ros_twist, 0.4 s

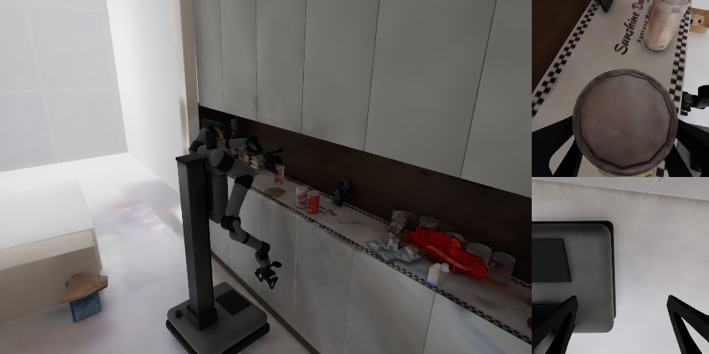R 180 -271 -429, 8 0 -100, 0 -100 0, 89. L 476 -55 144, 11 -74 -66, -99 -16 2, 64. Base. Camera -950 -1526 849, 63 70 -34, 75 -67 0

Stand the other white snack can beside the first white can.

right_twist: {linear: {x: 0.000, y: 0.000, z: 0.000}, angular: {x: 0.00, y: 0.00, z: 0.00}}
right_gripper: {position: 0.089}
left_twist: {linear: {x: -0.049, y: -0.262, z: -0.015}, angular: {x: 0.00, y: 0.01, z: -0.12}}
left_gripper: {position: 0.023}
cmd_vel: {linear: {x: 0.000, y: 0.000}, angular: {z: 0.000}}
